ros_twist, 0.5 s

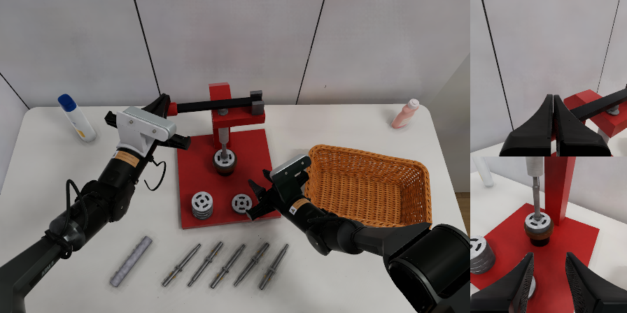R 372 -62 121, 73 52 -45, 58 -81 0, 35. L 441 131 337, 93 -36 -4, -36 -93 -1, 0. Camera 6 5 927, 47 -1 -88, -2 -100 0

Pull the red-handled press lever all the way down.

right_twist: {linear: {x: 0.000, y: 0.000, z: 0.000}, angular: {x: 0.00, y: 0.00, z: 0.00}}
right_gripper: {position: 0.035}
left_twist: {linear: {x: -0.009, y: 0.005, z: 0.008}, angular: {x: 0.00, y: 0.00, z: 0.00}}
left_gripper: {position: 0.000}
